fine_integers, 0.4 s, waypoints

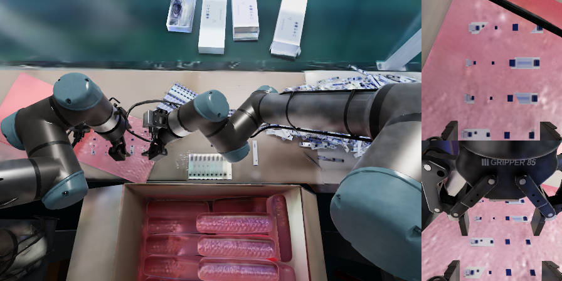R 318 217 30, -5 71 -70, 100 7 0, 88. L 317 273 26, 0 0 -100, 100 7 0, 87. Camera 73 3 745, 33 1 -94, 1 -100 -1
31793,21715,3030,-16916,-18075,-7060,8753,31656,27270,2577,21444,22939,-40,8729

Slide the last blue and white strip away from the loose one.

32206,17389,9393,-16906,-18071,-7059,8759,31623,29052,10224,21463,22969,-24,8759
